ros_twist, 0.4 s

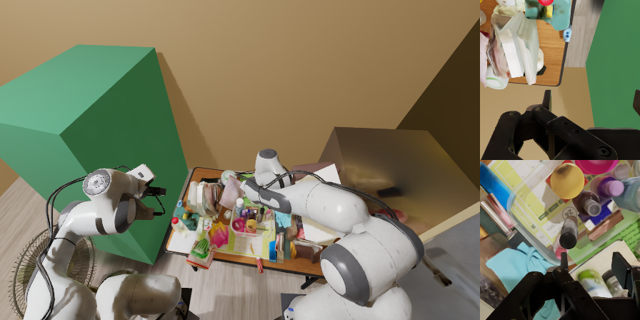R 439 -102 209, -1 -2 -100, 69 72 -2, 51. L 347 370 382, 47 1 -88, -2 100 0, 88. Camera -102 -3 1123, 66 2 -75, 5 -100 2

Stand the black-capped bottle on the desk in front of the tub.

right_twist: {linear: {x: -0.008, y: -0.006, z: -0.027}, angular: {x: 0.00, y: 0.00, z: 0.00}}
right_gripper: {position: 0.050}
left_twist: {linear: {x: 0.000, y: 0.000, z: 0.000}, angular: {x: 0.00, y: 0.00, z: 0.00}}
left_gripper: {position: 0.088}
